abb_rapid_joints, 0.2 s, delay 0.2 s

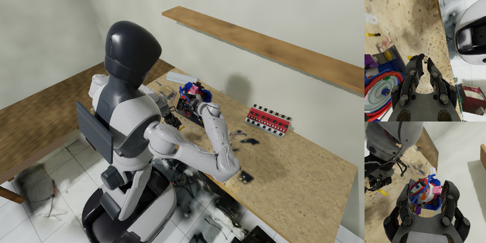R joints -25 -24 26 -120 -77 -36 -15, 360 -39 359, 13 94 -32, 63 17 76, 79. L joints 26 -57 -1 -119 57 -20 -56, 280 -35 137, 17 -46 -87, -90 30 -33, 7. Camera -269 -590 1164, 47 43 -77, 67 -74 0
T_ROB_R: MoveAbsJ [-25.3,-23.7,26.4,-119.6,-77.4,-35.5,-15.4], vmax, fine, tool0;
T_ROB_R: g_MoveTo 79.3;
T_ROB_L: MoveAbsJ [25.9,-56.9,-0.8,-118.6,57.3,-20.2,-55.5], vmax, fine, tool0;
T_ROB_L: g_MoveTo 6.5;

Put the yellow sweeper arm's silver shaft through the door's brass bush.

T_ROB_R: MoveAbsJ [-29.2,-25.3,20.1,-115.4,-81.2,-31.4,-18.6], vmax, fine, tool0;
T_ROB_R: g_MoveTo 36.1;
T_ROB_L: MoveAbsJ [23.2,-46.1,1.9,-122.1,76.5,-28.5,-35.0], vmax, fine, tool0;
T_ROB_L: g_MoveTo 0.0;
